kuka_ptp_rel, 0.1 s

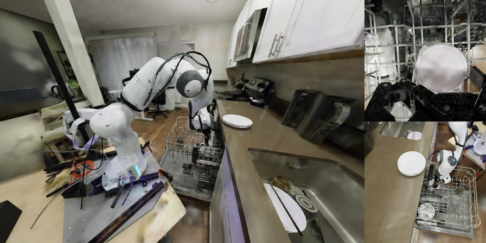R joints -33 48 28 -112 -76 151 -74, 611 -39 -222, 20 -20 -96, -76 -65 -2, 88. Camera -19 -501 362, 53 72 -45, 81 -58 1

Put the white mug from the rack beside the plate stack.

PTP_REL {A1 -0.03, A2 -0.07, A3 -0.02, A4 -0.09, A5 -0.11, A6 0.07, A7 0.05}
GRIP(88.8)
